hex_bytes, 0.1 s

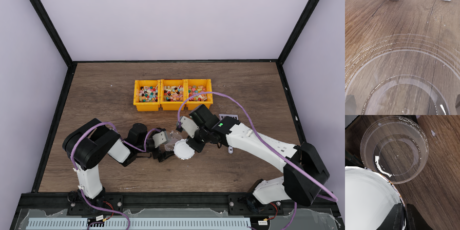R 60 840 393, -41 88 23, 49 0 87, 4. L -8 919 414, 88 41 24, 27 0 -96, 82. Camera 945, -1 85 52, 100 1 0

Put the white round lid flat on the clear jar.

82D8168047F381880CFFF800800800800800800333
